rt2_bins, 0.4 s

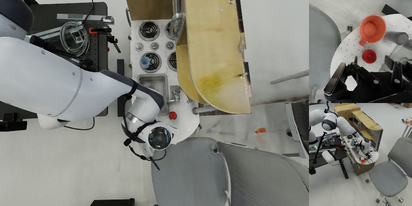R 593 -341 36, 0 2 -100, -49 87 1, 75. Camera 574 -288 781, 1 11 -99, 100 -1 1

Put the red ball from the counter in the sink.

0 128 128 120 128 128 128 35
